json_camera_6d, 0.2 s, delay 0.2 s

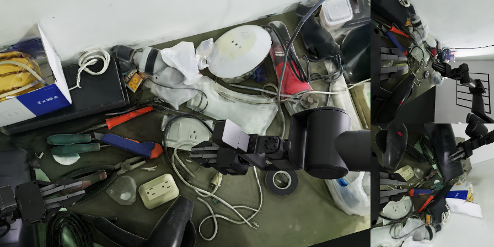R 30 70 1038, -76 6 65, 22 -91 34, 11. L -235 143 994, 88 -23 41, 35 90 -24, 15. Camera 1199, 0 -26 -96
{"right": {"position": [0.030, 0.070, 1.038], "rotation": [-0.612, -0.402, -0.681, 0.218, -0.913, 0.344], "gripper": 0.011}, "left": {"position": [-0.235, 0.143, 0.994], "rotation": [0.313, -0.359, -0.879, 0.350, 0.904, -0.244], "gripper": 0.015}}

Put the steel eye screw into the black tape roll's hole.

{"right": {"position": [0.071, 0.082, 1.096], "rotation": [-0.740, -0.501, -0.450, 0.359, -0.859, 0.366], "gripper": 0.003}, "left": {"position": [-0.235, 0.143, 0.994], "rotation": [0.314, -0.359, -0.879, 0.352, 0.904, -0.243], "gripper": 0.016}}
